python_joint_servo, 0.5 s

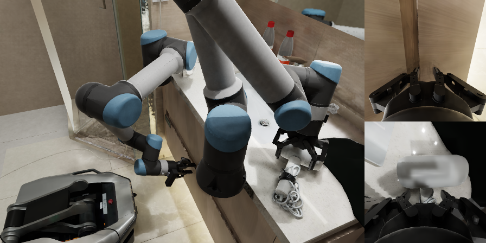R joints -211 -108 155 -132 -107 -64, 217 -386 672, -21 -21 -95, 56 -83 5, 85. L joints -322 2 116 -148 -56 -71, 70 40 233, 90 0 -43, -43 1 -90, 40. Camera -293 -744 1270, 29 71 -64, 93 -37 0
right.servo_j([-3.687, -1.884, 2.708, -2.312, -1.865, -1.123])
right.gripper.move(0.085)
left.servo_j([-5.621, 0.030, 2.016, -2.590, -0.977, -1.238])
left.gripper.move(0.040)

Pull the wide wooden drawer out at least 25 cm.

right.servo_j([-3.689, -1.884, 2.708, -2.313, -1.865, -1.125])
left.servo_j([-5.749, -0.026, 1.934, -2.423, -1.088, -1.315])
